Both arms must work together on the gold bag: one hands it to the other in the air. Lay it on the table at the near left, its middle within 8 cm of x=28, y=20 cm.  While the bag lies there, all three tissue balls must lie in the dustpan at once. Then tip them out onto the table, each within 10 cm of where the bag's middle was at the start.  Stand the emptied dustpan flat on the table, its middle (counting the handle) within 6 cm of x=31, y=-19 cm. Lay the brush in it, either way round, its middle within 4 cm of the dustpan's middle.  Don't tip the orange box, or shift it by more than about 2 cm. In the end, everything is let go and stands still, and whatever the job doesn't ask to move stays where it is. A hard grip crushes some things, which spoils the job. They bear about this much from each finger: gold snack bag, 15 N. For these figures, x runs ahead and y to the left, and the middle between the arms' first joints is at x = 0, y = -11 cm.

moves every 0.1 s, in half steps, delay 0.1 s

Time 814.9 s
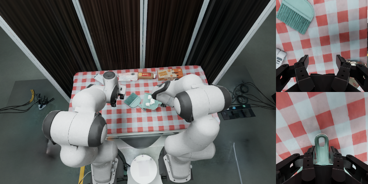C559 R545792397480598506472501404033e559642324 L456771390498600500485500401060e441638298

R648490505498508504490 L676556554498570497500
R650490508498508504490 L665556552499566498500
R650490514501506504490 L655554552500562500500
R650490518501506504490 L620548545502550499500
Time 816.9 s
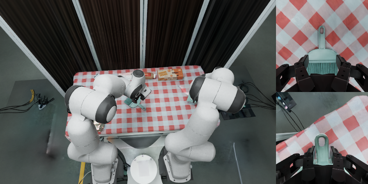C559 R633787406513599493450500413033e577649336 L496782400500600500435500424060e448645324

R478450511480502470490 L496496498
R480448510480502473490 L496496498
R478448511479502471490 L496496498
R478450511479502471490 L496496498
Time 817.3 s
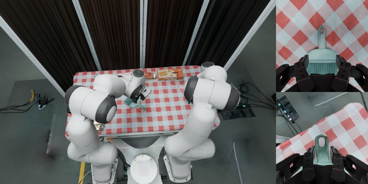C559 R630782409528595485451501413033e571648337 L496782400500600500436500423060e448645324

R477450512480502470490 L496496498
R478454511481500471490 L498496497
R481456511483500473490 L498498497
R486464508485502479490 L498498497
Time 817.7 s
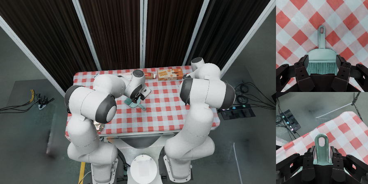C559 R626776411542588477451501413033e567648337 L496782401500600500436500423060e448645324

R492472506487502485490 L498498497
R500484503490502490490 L498498497
R506492501492502493490 L498498497
R507498500495502496490 L498500497
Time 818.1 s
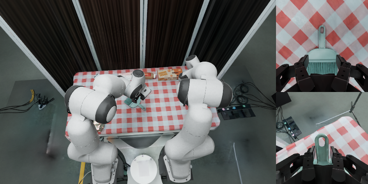C559 R623772412550582473451501413033e564648337 L496782401500600500436500423060e448645324

R506500498493502498490 L498500497
R504500499493502498490 L499500496
hold
hold
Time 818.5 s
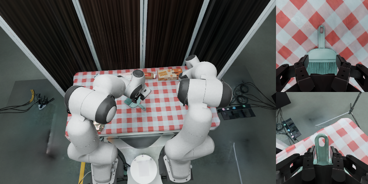C559 R624771411551581472450501413033e564648338 L496782400500600500436500423060e448645324

hold
hold
hold
hold
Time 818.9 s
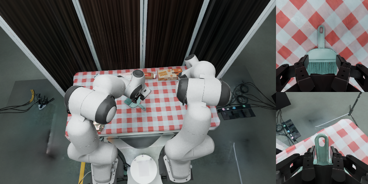C559 R624771412552580470450500413033e564649339 L496781400500600500436500423060e448645323

R498498497
R498498497
R498496497 L502508499500500500490
R499494496 L503516498500498500490
R502486493 L508536497500498500491
R507480492 L512554496
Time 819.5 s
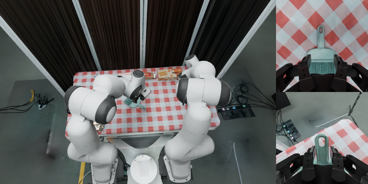C559 R624771412552580470450500414033e564649339 L495782400499600500436499423050e448645324

R510470490 L518576497
R512464486 L523594501
R512462486 L521600502498498497500
R511464484 L519600506
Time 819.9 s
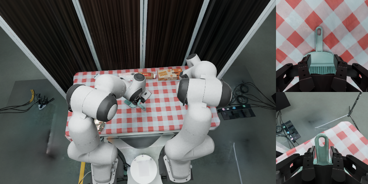C559 R626769411552580469449500414033e564648338 L496788398498600501437499423050e449647327

R508470487502498503490 L516586511
R506478488 L515572517
R502486489 L513556520
R500492487 L514544522
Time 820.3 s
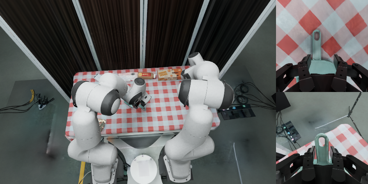C559 R628765411551580470449500414033e565647336 L496799396498600499437498422050e451651335

R499494488 L513536520
R499496488 L513530520
R499496488 L511526519
R499496488 L511524519
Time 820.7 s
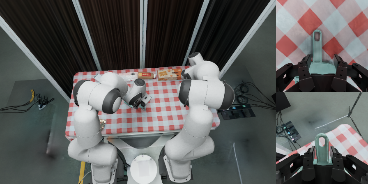C559 R628764411551580470449500414033e565647335 L497801396498600499437498422050e452652337

R499496488 L511522519
R500496490 L510522517
R500496493 L511522514
L507518510
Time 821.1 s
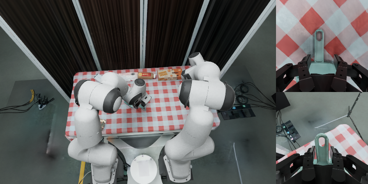C559 R628764410551581470449500414033e565646334 L497802398499600500437499422050e452653338

L505510506
R501502504
R502504506 L500494500
R502504506 L499494498
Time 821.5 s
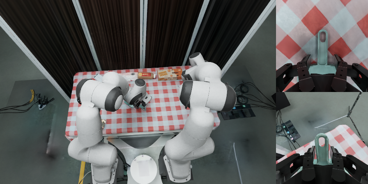C559 R628763409551581470450500413033e566646333 L498805399500600499437499422050e453655340

R502504506 L498494497
R502504506 L498494497
R504504505 L498494497
R502504503 L498494497
R502504503 L498494497
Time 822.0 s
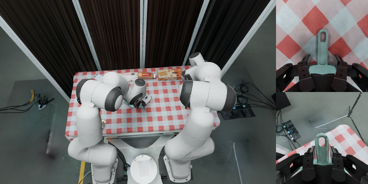C559 R628763409551581471450500413033e566646333 L498805399500600499437499422050e453655340

R502504503 L498494497
R501504502 L498494497
R506502498501500504490 L498494497500500500460
R509502496503500508490 L498494497500500500460
R494504485507496517490 L498494497500500500460
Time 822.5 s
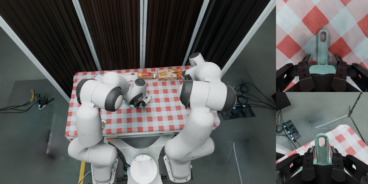C559 R628764409551581471450500413033e566646333 L499804399500600500437500422041e453655340

R475506473509492526490 L495498494500500500467
R422516458511484534490 L496500491498500501479
R374520447510480540490 L495500494498500501479
R329522440509476543490 L496490495499494498479
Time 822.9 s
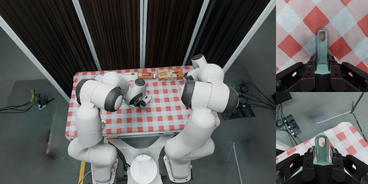C559 R628766409547585475454500411033e567645331 L498804399500600500437500422021e453655340

R305524435509472543490 L498482497498490497490
R297526434508472541490 L499454498497476492490
R297526434508470541490 L502430499495464486490
R300528434508470541490 L499404496494452482490
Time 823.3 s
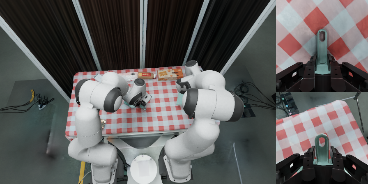C559 R605772402534592484466496406033e566641320 L498803399500600500440500420021e452654339

R304528433507470540490 L494388492494448482490
R307528434507470540490 L477380469494444482490
R308528435506470538490 L465380449494444482490
R309528437506470538490 L447380418496444481490
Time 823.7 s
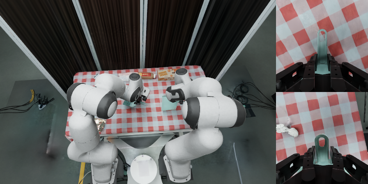C559 R577778395520598491482495402033e565639312 L498790399510600498462502407021e448647329

R312528437507470537490 L431382397496444481490
R318530438507472537490 L422388388497450482490
R323530439506472535490 L421390389501454484490
R355536448504476529490 L437410415502464486490
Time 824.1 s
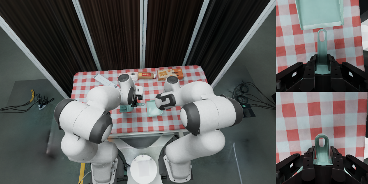C559 R549784387504600497498497400033e562638309 L491774387520598498493499400021e446639305

R383542460502480523490 L454428437503474488490
R429552475501488514490 L478454464503484490490
R463564487500494507490 L498474484501492492490
R486564495 L512486496501496492490
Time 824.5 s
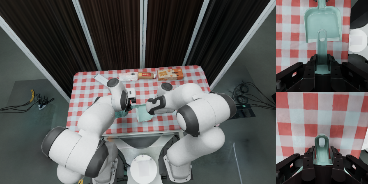C559 R529788380490600499510500400033e558639311 L481763375523597502509500400021e444639277

R494560499 L518492501500498493490
R494546502 L521492505500498493490
R489534506 L521492505500498493490
R486522508 L518492504500500493490
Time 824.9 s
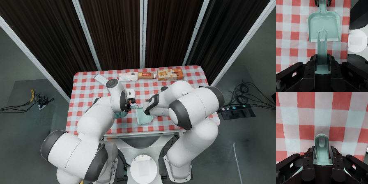C559 R529796379490600499511501401033e551641319 L480763374523597503511500401021e444640275

R488514507 L514494505
R488508507 L508494507
R489506506 L505496506
R491504504 L501498504
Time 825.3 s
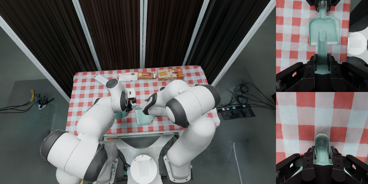C559 R529799379490600499511500401033e549642322 L482762374525597503512500401021e444640275

R491504504
R492504503
R494504502 L500504500
R496504501 L500504500
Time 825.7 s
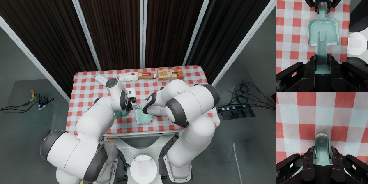C559 R528799380489599499511501401033e548643322 L482761375526597503511500401021e444640275

L498504501
L498504501
L498504501
hold
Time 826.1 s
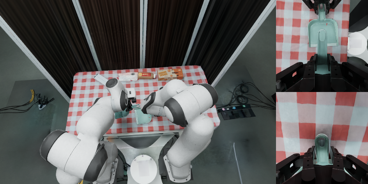C559 R527800380490599499511500401033e547643323 L482761375526597503511500401021e444640275

hold
hold
hold
hold
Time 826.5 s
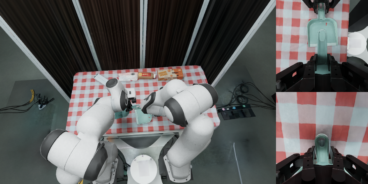C559 R528800380490599499511500401033e547643323 L482762374526597502511499401021e444640275

hold
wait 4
R499496498498500501527
R499496498498500501527
R499488498498500501527
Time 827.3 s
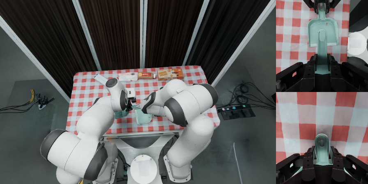C559 R528800380490599499511500401037e547643323 L482762375526597502511500401021e444640275

R500480497498500501520
R503456498498498501506
R506434498
R520412497500502500500
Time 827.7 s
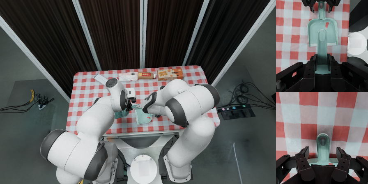C559 R528798381490599499512500401060e548642322 L482762375526597502511500401021e444640275

R537398493
R574396493500504497500
R609398496501506494500
R641404503503508490500
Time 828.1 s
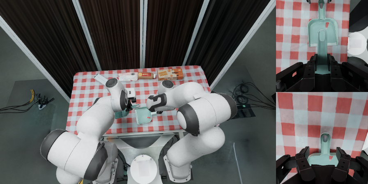C559 R530787383490599498513499401060e559639311 L482762375526597502511500401021e444640275

R659412507504508489500
R665418508503508488500
R665420508503506488500
R654424510502502486500
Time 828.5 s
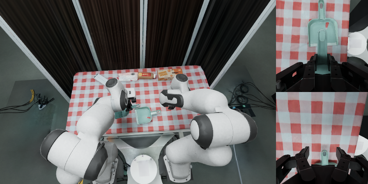C559 R554772386493600499509499400060e570638294 L482762375526597502511500401021e444640275

R647428513502502486500
R617444510500502487500
R592460507499500488500
R558478502500500490500
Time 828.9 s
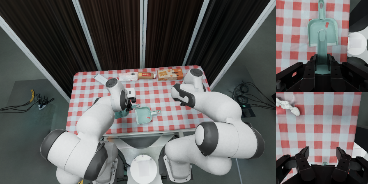C559 R572762388495600500507501400060e572639286 L482762375526597502511500401021e444640275

R538490497498498491500
R525496494498498491500
R521498492498498491500
R521498492498498491500
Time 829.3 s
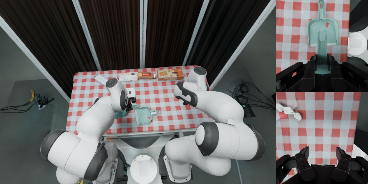C559 R575760389496600501507501400060e572639285 L482762375526597502511500401021e444640275

R521498492498498491500
R518498494500500493500
R512496496
R506496498
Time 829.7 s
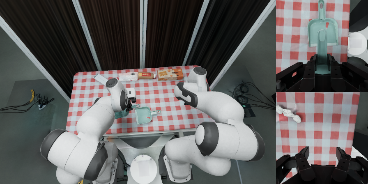C559 R578760388499600500508500400060e572639285 L482762375526597503511500401021e444640275

hold
R496498498
R496500498
hold
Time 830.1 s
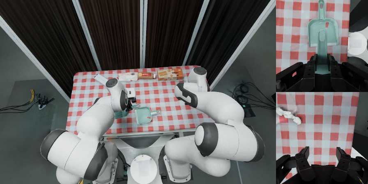C559 R579760388500600500508500400060e572639284 L482762375526597503511500401021e444640275

hold
hold
hold
hold
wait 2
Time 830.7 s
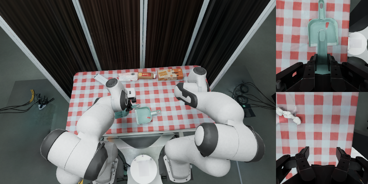C559 R578760388500600500508500400060e572639284 L482762375526597503511500401021e444640276

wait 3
L511506502
L521514502
L551532505500498500490
L578546507
L606562509497494500490
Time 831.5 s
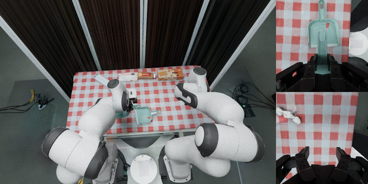C559 R578760388500600500508500400060e572639284 L485764375525597504510501401021e445639279

L626572512496492498490
L638578515495492496490
L642580517494492495490
L631580515495492496490
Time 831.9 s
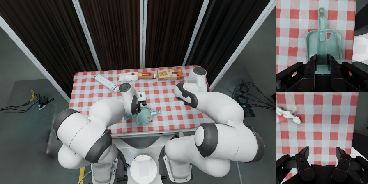C559 R578760388500600500508500400060e572639284 L500773376525597505511503401021e448639294

L617580518494494499490
L591576515496496498490
L568572515496496498490
L541562512
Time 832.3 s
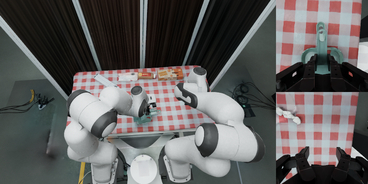C559 R578760388500600500507500400060e572639284 L516784377526597504513501401021e452642315

L523554511
L512538509
L509526508
L506516508
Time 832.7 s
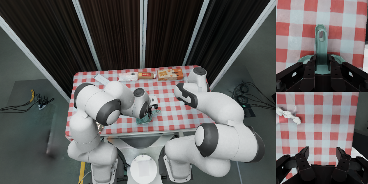C559 R578760388500600500507500400060e572639284 L519793378526596503514499401021e454647326

L506508508
L505504506
L505500506
L505500506
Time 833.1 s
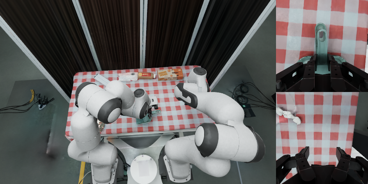C559 R578760388500600500507500400060e572639284 L519794378527596503514499401021e454648328

L505500506
L505500506
L505500504
L504500502
hold
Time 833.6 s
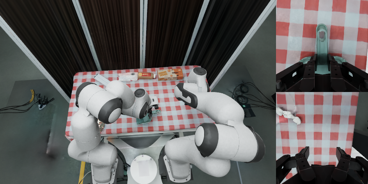C559 R578760388500600500507500400060e572639284 L520794379526597504514500401021e455648328

hold
hold
L498500501500500500529
L500500500500500500529
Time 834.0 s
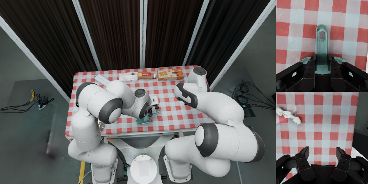C559 R578760388500600500507500400060e572639284 L520794379526597504515500401021e455648328

L500498500500500500529
L500498500500500500520
L497492500500500500508
L496486498
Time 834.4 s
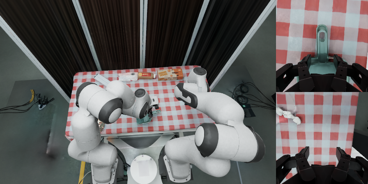C559 R578760388500600500507500400060e572639284 L520794379526597504515500401050e455648328

L489468498
L482450496
L460428497
L438408496
L406398497
